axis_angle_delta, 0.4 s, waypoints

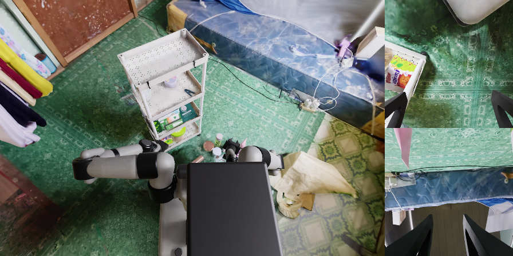R 398 -238 226, 80 -38 -46, 47 88 8, 33. L 245 241 358, 1 3 -100, -83 55 1, 89. Camera -161 43 1494, 46 0 -89, 0 -100 0

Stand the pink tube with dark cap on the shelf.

right position: -0.4 -5.1 -6.1; rotation: -0.23 0.13 -0.96 16.7; gripper: 3.3
left position: 0.0 0.0 0.0
